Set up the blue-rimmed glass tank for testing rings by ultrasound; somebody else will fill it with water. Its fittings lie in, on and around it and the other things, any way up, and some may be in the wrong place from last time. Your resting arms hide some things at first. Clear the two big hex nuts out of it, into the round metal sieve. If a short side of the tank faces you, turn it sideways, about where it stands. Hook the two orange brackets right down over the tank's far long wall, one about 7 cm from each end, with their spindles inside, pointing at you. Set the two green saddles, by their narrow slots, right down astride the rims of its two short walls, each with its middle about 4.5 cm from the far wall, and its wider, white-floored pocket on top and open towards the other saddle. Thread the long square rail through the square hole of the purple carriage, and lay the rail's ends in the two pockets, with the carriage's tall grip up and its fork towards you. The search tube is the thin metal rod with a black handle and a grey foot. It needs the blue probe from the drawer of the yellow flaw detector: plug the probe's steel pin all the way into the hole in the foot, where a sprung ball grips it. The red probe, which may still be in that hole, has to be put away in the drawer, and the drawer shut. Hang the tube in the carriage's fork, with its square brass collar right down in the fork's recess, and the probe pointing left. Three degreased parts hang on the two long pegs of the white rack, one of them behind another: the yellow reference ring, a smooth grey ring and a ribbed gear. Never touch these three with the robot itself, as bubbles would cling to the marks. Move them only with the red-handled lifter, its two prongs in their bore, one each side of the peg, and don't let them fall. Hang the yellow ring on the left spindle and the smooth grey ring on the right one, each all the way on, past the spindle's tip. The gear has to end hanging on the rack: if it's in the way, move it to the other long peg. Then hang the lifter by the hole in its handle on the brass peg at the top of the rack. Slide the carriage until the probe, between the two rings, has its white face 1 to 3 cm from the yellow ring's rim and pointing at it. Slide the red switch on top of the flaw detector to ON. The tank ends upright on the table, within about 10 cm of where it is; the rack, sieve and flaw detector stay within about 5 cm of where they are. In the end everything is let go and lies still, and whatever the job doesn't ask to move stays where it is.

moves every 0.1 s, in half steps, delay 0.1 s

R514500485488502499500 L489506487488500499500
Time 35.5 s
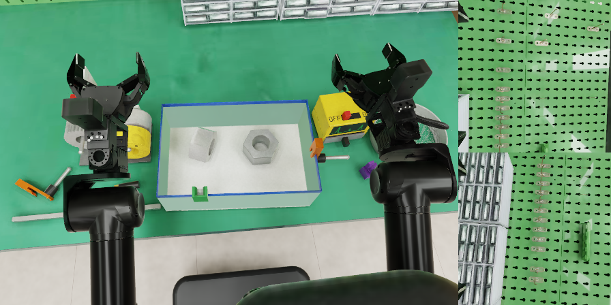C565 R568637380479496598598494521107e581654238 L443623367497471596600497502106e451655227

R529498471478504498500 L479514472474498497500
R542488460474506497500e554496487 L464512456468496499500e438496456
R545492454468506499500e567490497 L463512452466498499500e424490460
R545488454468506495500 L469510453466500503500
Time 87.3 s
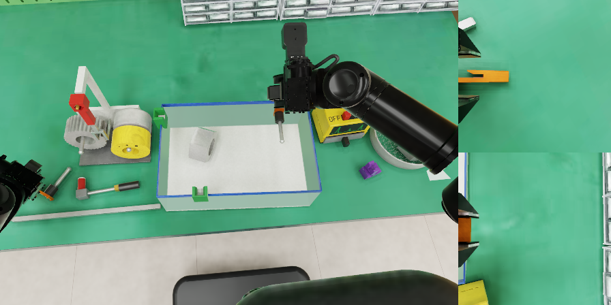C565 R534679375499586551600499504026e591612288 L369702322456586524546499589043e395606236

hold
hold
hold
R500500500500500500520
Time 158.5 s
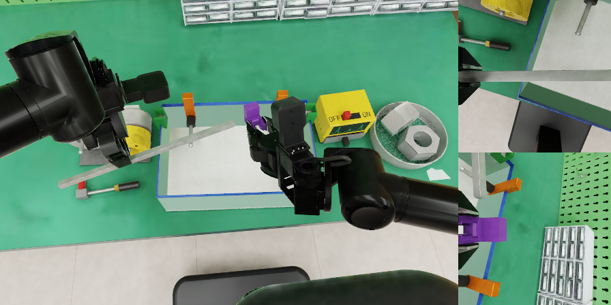C565 R513658343467548581593503536030e613621271 L445660320508598480537478410012e410573265

R482500500506494497490
R484498500506494499490
R492498501e494508495
hold
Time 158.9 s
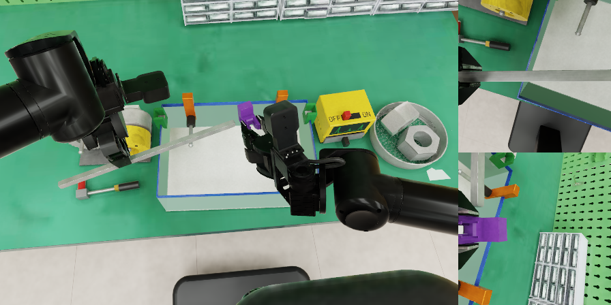C565 R511658343465545582592500539030e612622271 L445660320508598480537478410012e410573265

hold
hold
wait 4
L502504502502500500490
L506506505504500500490
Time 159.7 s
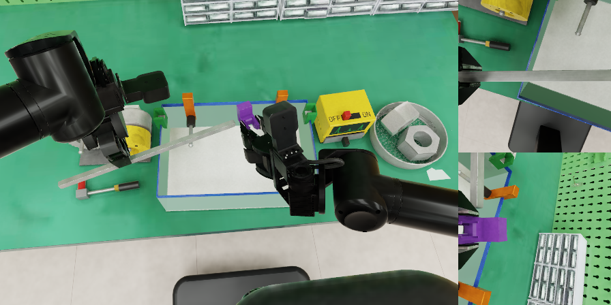C565 R511658343465545582592500539030e612623271 L445660320508598481537479410012e410573265

L510504505506500499490
L512504503506502499490
L514502503
L516500504
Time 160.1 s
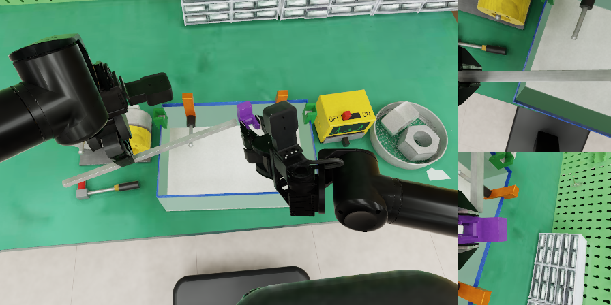C565 R511658343465545582592500539030e612623271 L447661321508598484537482409012e410574265

L517498508
L517496508
L512498505
L512498505
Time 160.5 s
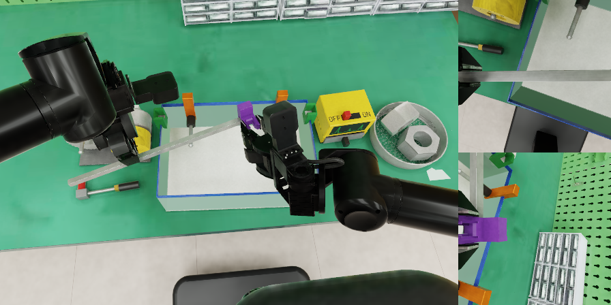C565 R511659343465545582592500539030e612623271 L450661322508598484537482409012e411574266

L514498505
L512498505
L512498505
L514498505
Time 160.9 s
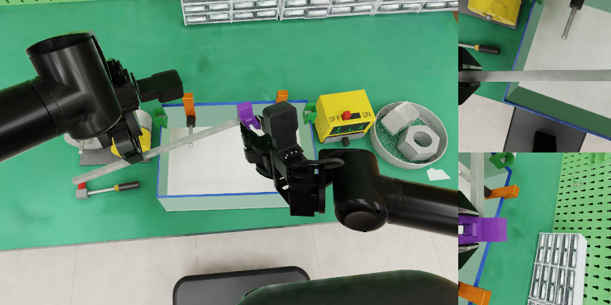C565 R511658343465545582592500539030e612623271 L451661323508598484537482409012e413574268

L512498505
L506498503
hold
hold
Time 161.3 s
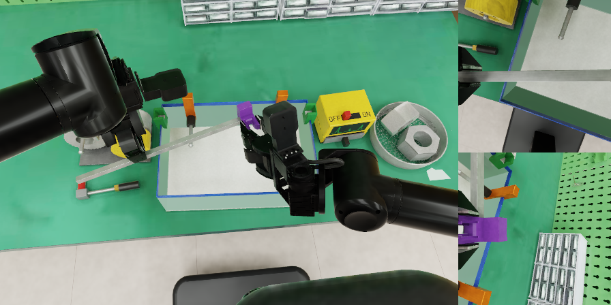C565 R511658343465545582592500539030e611623271 L453661323508598484537482409012e415575269

hold
R479500492 L521498508
R458502482 L539498516
R446502476 L546500521
R448502479 L544500519
R446502478 L544500519
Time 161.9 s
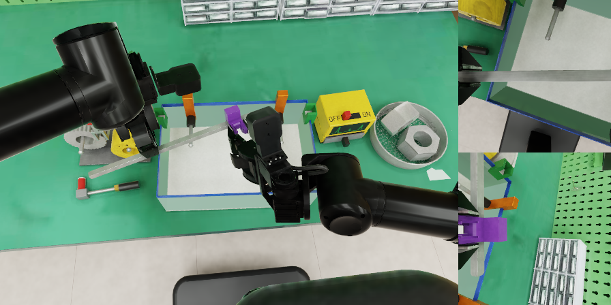C565 R502658339465545582592500539030e605626273 L461661326508598484537482409012e420575273

R446502476 L544500519
R465502484 L529500511
R469502487 L525500511
R469502487 L527500511
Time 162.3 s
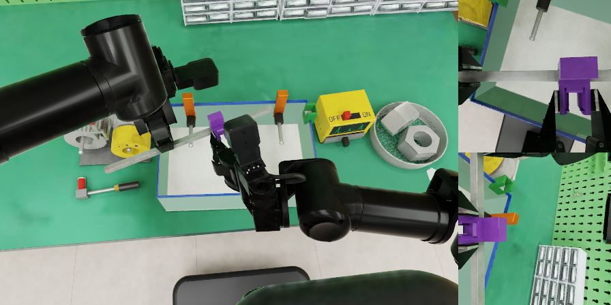C565 R494659336466545582592500538030e598629274 L467661329508598484537482409012e425576277

R464500482 L529498511
R477500490e478514496 L517500508
R481500492e482514494 L508500503
R485502492
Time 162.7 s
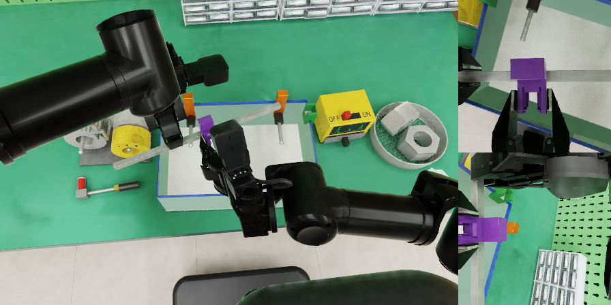C565 R489659334465545582592500539030e593631274 L471661331508598484537482409012e428576278

R485500492
R485500492
R483500492
R483500492
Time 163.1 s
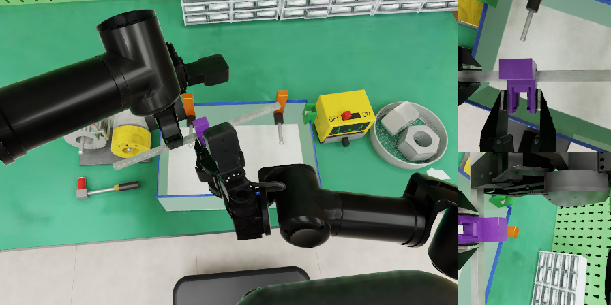C565 R486659333466545582592500539030e591632274 L471661331508598484537482409012e428576278

R487500493 Le506490503
R490500495 Le506490503
R494498497
R496498498
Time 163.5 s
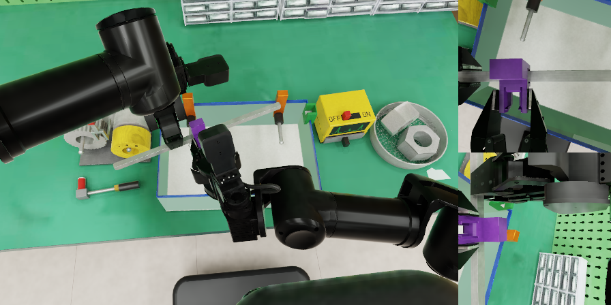C565 R485659332466545582592500539030e589632274 L471661331508598484537482409012e429576278

hold
hold
L498500500500500502520
L498500500500500502520
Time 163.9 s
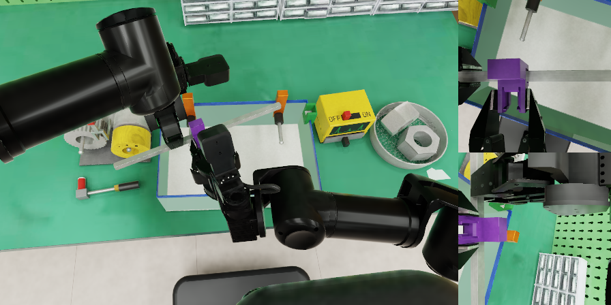C565 R485659332465545582592500539030e589632274 L471660331508598484536482409014e429575278

L498500500500498502517
L496502500500498502505
hold
hold
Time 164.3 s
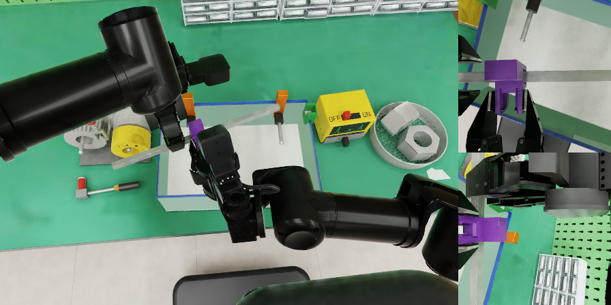C565 R484659332465545582592500539030e589632274 L471660331507598484537482409031e429574278

hold
L498470504
L495442510
L497446514
L474468495508500503512
L450480479512500505512
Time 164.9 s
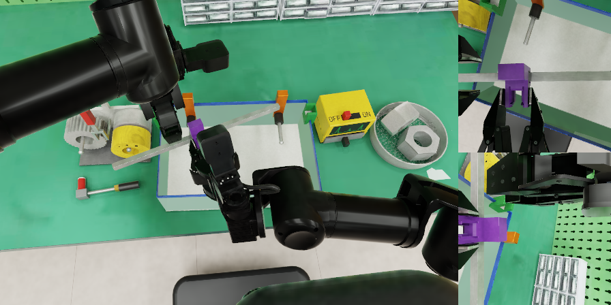C565 R484659332465545582592500539030e589632274 L467652331506599487537486408037e425570275

R511508515502506500490 L443502468512498503509
R523516530504512502490 L451526465512498503500
R529522535506514503490 L454540459510500503500
R518514522504510500490 L473526471
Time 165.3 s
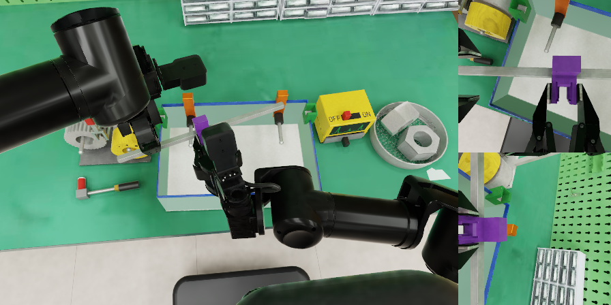C565 R488661337470542585594501533030e589633273 L457656325502600496538495408042e416571270

R521518526504512500490 L474530477504500502500
R530520541508516503490 L462542480510502503500
R536528546508518503490 L453552471508502503500e461516466
R521518528506512501490e492516483 L470534477e478504478
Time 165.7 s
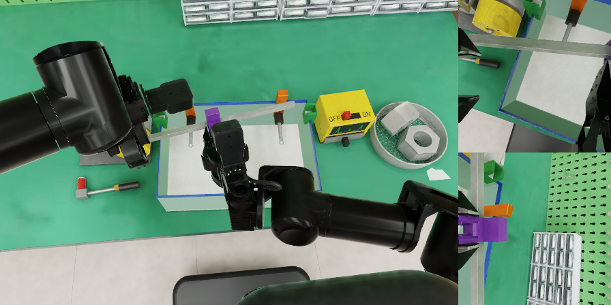C565 R494664345479538590597500523030e589635271 L450663322501600502538501407042e410575265

R519516526506512501490e489518485 L473538485502502502500
R524520537506516505490 L466550495506506503500
R534528544506518503490 L457566486502506502500
R521516526506510503490 L473544487
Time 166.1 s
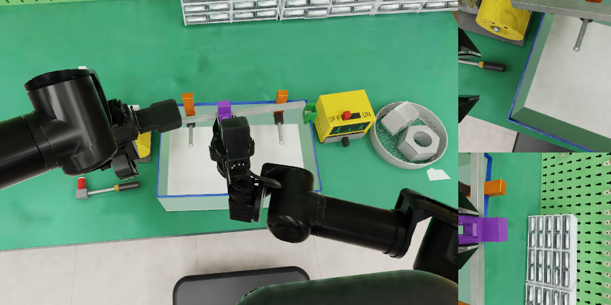C565 R500668352488533594599501512030e586638269 L444672320499600505534505406042e406578261

R514512520504508502490 L477544494500504502500
R514512522504510502490 L473556507502508502500
R517514526504510500490 L466570501498508502500
R511510515504506500490 L476546498
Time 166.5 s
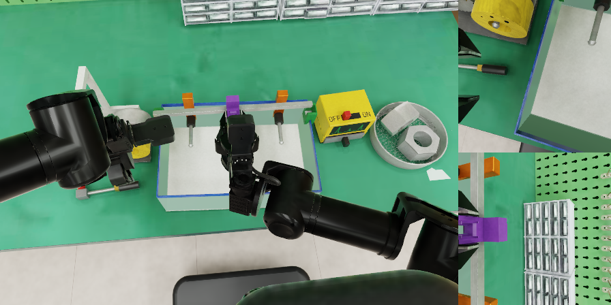C565 R503671356494531595600501506030e584639268 L439683321498600506529506404042e405582260

R503502506 L478546500498506500500
L479552510500508500500
L476556502496506502500
L484544502498506502500
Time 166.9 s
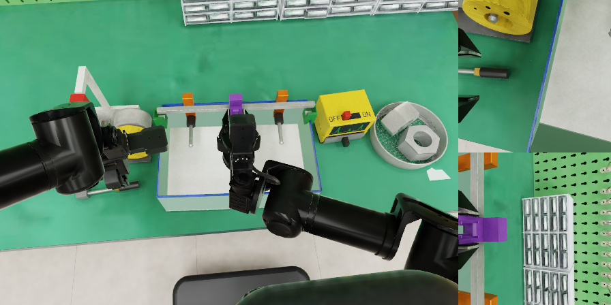C565 R504671357495530595600501505030e583639268 L435692323498600505524505403042e405586261

L488528501
L490522501498504500500
L492522503
L492522501
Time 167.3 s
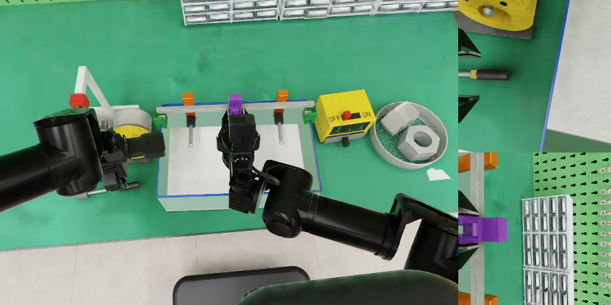C565 R504671357495529595600501505030e583639268 L433697324498600505522505402042e406588262

L494518501500502502500
L494514501
L494514501500504500500
L494516501
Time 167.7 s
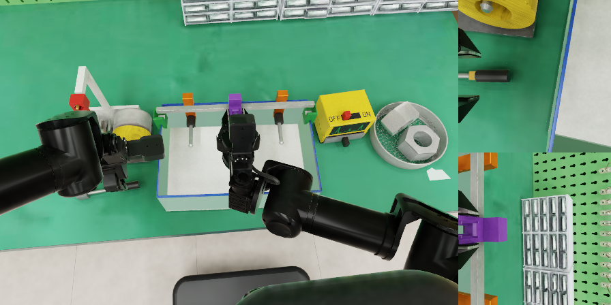C565 R504671357495529595600502505030e583639268 L431700324498600505520505402042e407590262

L494516499
Re503494508 L498510498
Re503494508
hold
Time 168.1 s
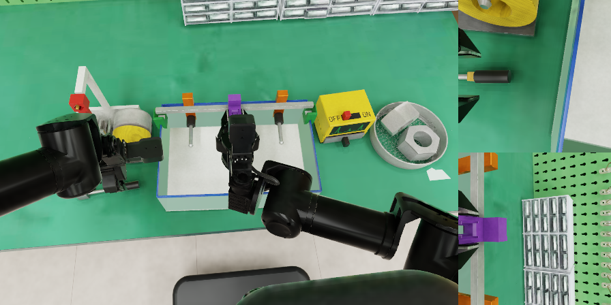C565 R503671357494529595600502506030e583639268 L431702324498600505519505402042e407591262

R504500500
hold
hold
hold
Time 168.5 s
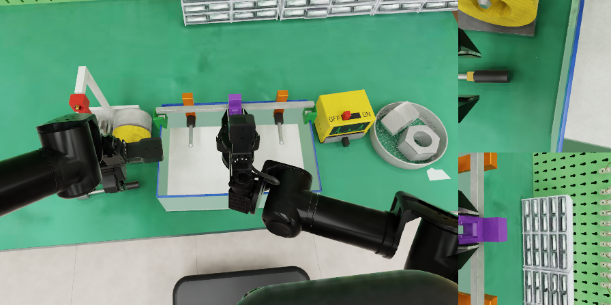C565 R503671357495529595600501505030e583639268 L431702324498600505519505402042e407591262

hold
R500510500
R500518500500502498490
R500520498
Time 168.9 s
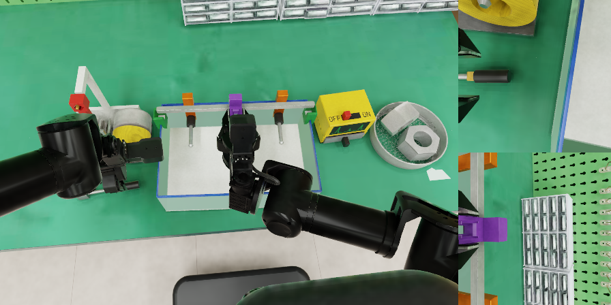C565 R504673358496529596600501504030e583639268 L431702324498600505519505402042e407591262

R494518495
R496518498
R496518496
R496516496
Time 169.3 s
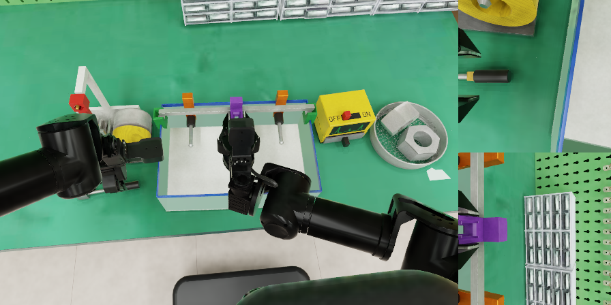C565 R504676358496529596600501504030e582639267 L431702324498600505519505402042e407591262

R494516497
R494516497
R494516497
R496512496
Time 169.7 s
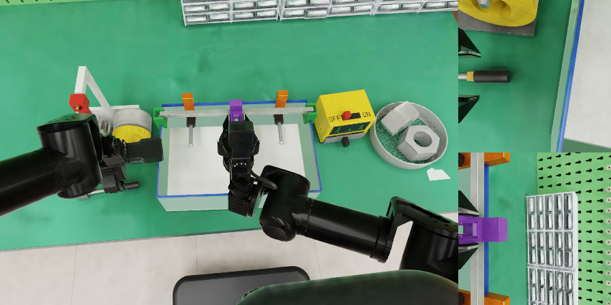C565 R504678358496529596600501504030e581640267 L431702324498600505519505402042e407591262

R496506496
R496502498
R496502498
R496502498
R496502498
hold
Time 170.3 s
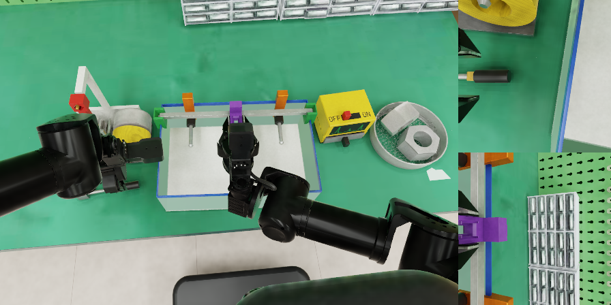C565 R504679357496529596600501504030e580640266 L431702324498600505519505402042e407591262

hold
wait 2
R500500500500500500516
R500500500500500500516
R500500500500500500514
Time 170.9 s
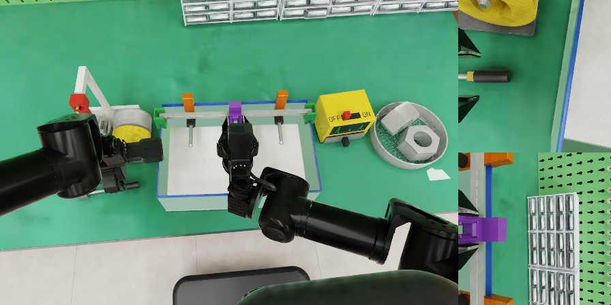C565 R504679357496529596600501504041e580640266 L431702324498600505519505402042e407591262

hold
hold
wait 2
R501492472
R502484442
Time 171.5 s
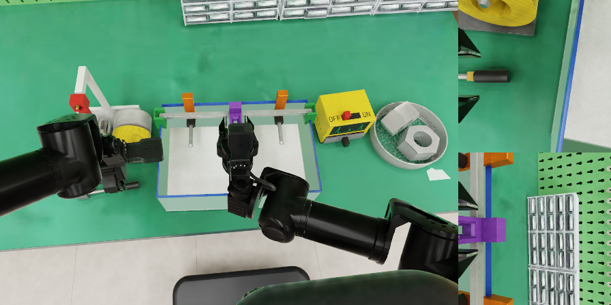C565 R504678355496529596600501504045e582641266 L431702324498600505519505402042e407591262

R503488446
R528486463500496502490
R552478467502494504490
R557480472502496504493
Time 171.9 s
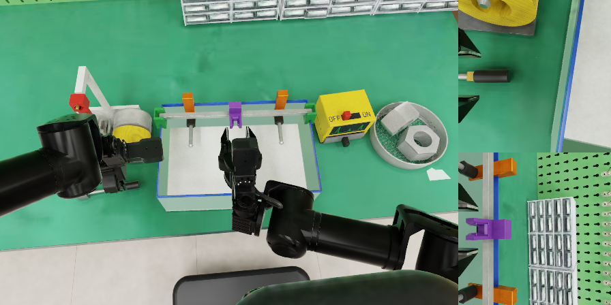C565 R508674346493528596600503507037e590641263 L431702324498600505519505402042e407591262

R560484484500494504500e573492473
R569482495501490506500e579484470
R580482500501492506500
R558490500
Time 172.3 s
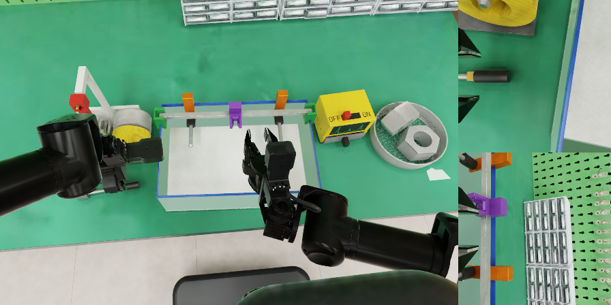C565 R520670344485527595599508514036e605637259 L431702324498600505519505402042e407591262

R556492500502496504500
R562490498501492506500
R582494502500494504500
R556494502
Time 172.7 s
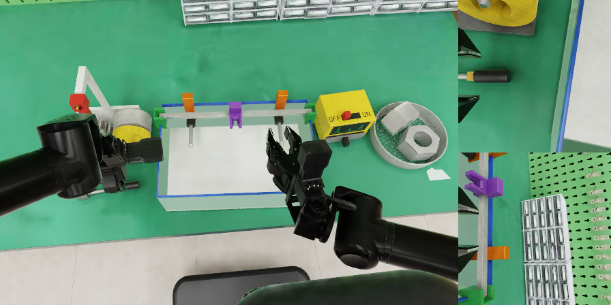C565 R531668343479526594597512519036e617632255 L431702324498600505519505402042e407591262

R558502502498496500500
R564504500498492502500
R584508504498496500500
R556506502e531480473
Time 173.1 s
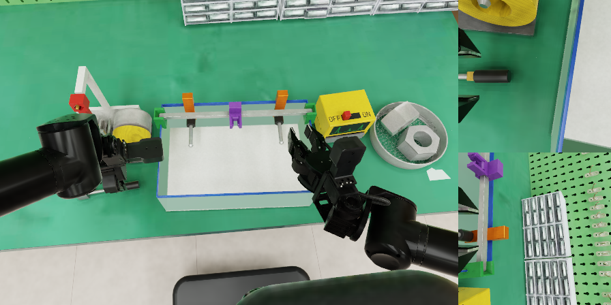C565 R543668344474527593596513523036e626625251 L431702324498600505519505402042e407591262

R554512501498500498500e527482475
R562520500496498500500
R578528504494498497500
R556518504
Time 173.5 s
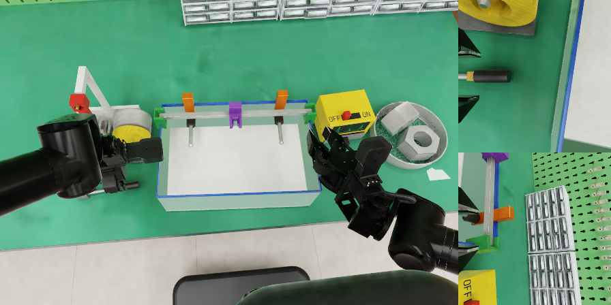C565 R554672344472529592596514525036e632621246 L431702324498600505519505402042e407591262

R552524505496500496500
R556534506494500495500
R572542507493502493500
R548528505494502495500
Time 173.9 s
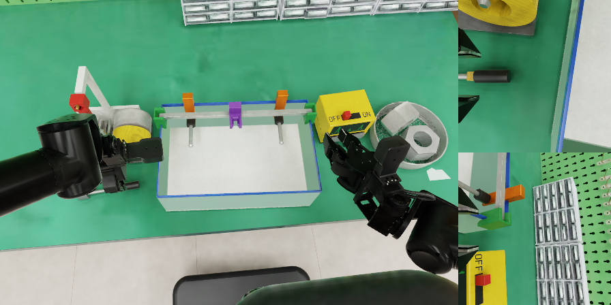C565 R565678345472533590596513525036e635618244 L431702324498600505519505402042e407591262

R544534504495504493500
R544548506493504491500
R552558507491504491500
R532540503492502495500
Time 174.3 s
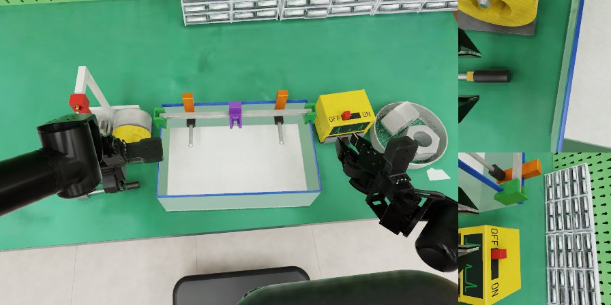C565 R574687346476538589597509523036e635617244 L431702324498600505519505402042e407591262

R528544503493504493500
R526552505491506491500
R525552507491506491500
R521540508495504493500e486520497
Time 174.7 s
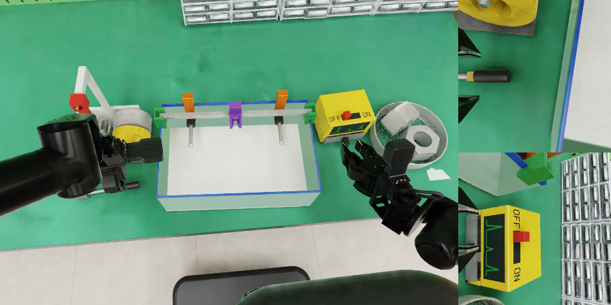C565 R579696347481545587598504519036e634620244 L431702324498600505519505402042e407591262

R516524506e490516495
R512522501496504498500
R512522503496504496500
R510518505
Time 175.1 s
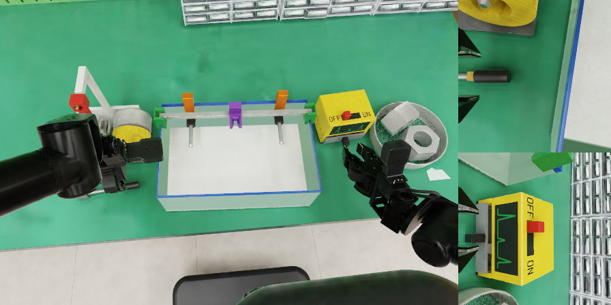C565 R582702347484548586598502517036e632622244 L431702324498600505519505402043e407591262

R510514505498502496500
R508512503
R508512503498502498500
R508512503
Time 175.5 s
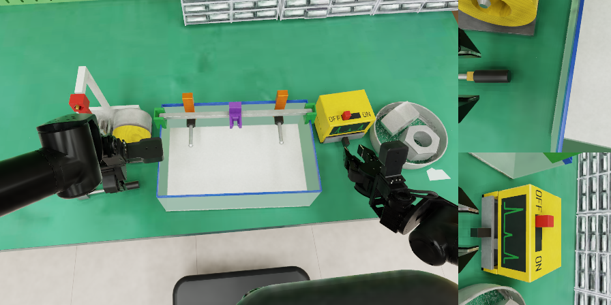C565 R584705348486549586599500516036e631623245 L431702324498600505519505402043e407591262

R506512505498502498500
R504506502
hold
hold
